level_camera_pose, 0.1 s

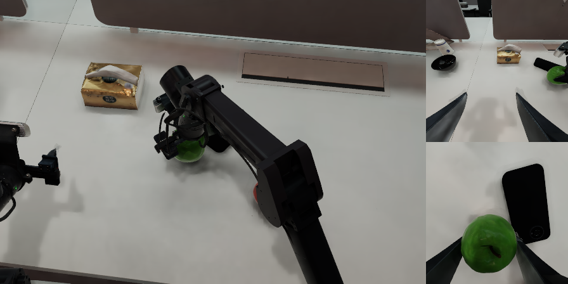R -58 907 585, -14 97 21, 83 0 56, 79. L -358 793 492, 10 48 87, 99 0 -11, 88. Camera 960, 0 84 54, 100 0 0
R486727396486597521583500556079 L411698373510548587599500489088

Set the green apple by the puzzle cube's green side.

R488721394485597521582500557038
